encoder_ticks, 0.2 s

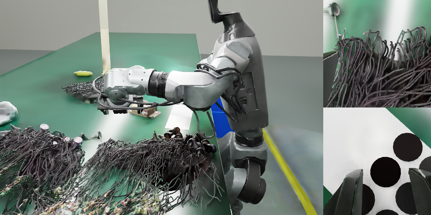R joints 15 -75 13 12 42 -15 43, 168 -298 21, 44 46 -77, 72 -70 -1, 34. L joints -47 81 -27 6 -40 20 -74, 287 185 152, 16 -70 -70, -97 -24 1, 82. Camera 32 901 468, 19 -91 -37, -98 -20 0
2221,1190,2200,2179,2523,1877,2541,34,1517,2971,1742,2120,1597,2273,1203,82

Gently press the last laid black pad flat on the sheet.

2229,1184,2193,2168,2530,1879,2535,31,1517,2971,1742,2120,1597,2273,1203,82
